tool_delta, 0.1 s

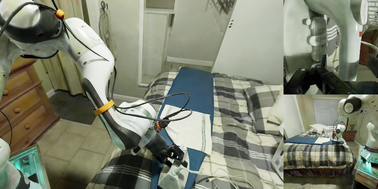R 165 575 296, 73 57 -39, 49 -82 -28, 73. Camera 714, 1 59 81, 100 -2 0

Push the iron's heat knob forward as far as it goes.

R497501504501500501499
